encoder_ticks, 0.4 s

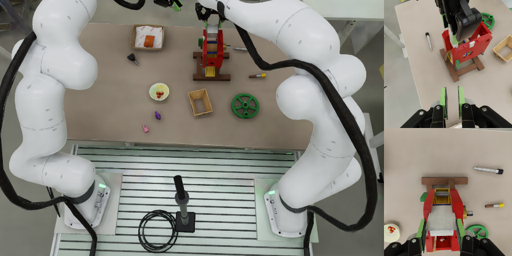R joints 25 20 6 -80 -1 100 31, 578 -75 230, 0 0 -100, 3 -100 0, 48. L joints -12 31 -5 -67 -39 94 99, 635 61 259, -22 -63 -75, -95 32 0, 21. Camera -204 -17 1076, 38 0 -92, 4 -100 1
2330,2271,2115,1142,2031,3185,2400,48,1916,2396,1993,1290,1601,3122,3171,21

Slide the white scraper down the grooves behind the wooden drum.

2329,2269,2115,1116,2031,3212,2400,8,1916,2396,1993,1290,1601,3122,3171,21
